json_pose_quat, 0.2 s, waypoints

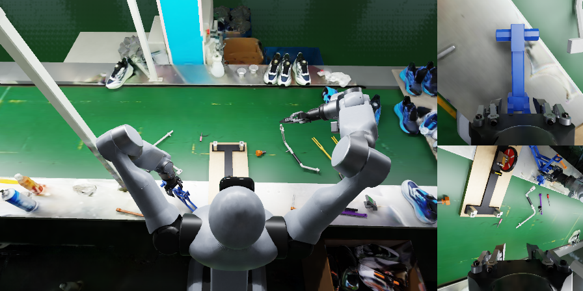R 495 -230 464, 24 71 -66, -38 69 61, 38. L 309 284 58, -12 -14 -98, 78 -63 0, 55. Camera -192 33 1330, 54 2 -84, 3 -100 -1
{"right": {"position": [0.495, -0.230, 0.464], "rotation": [0.185, -0.134, 0.901, 0.368], "gripper": 0.038}, "left": {"position": [0.309, 0.284, 0.058], "rotation": [0.039, 0.898, 0.431, -0.085], "gripper": 0.055}}

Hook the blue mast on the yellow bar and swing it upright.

{"right": {"rotation": [0.186, -0.134, 0.901, 0.368]}, "left": {"position": [0.311, 0.284, 0.058], "rotation": [0.040, 0.898, 0.430, -0.083], "gripper": 0.052}}
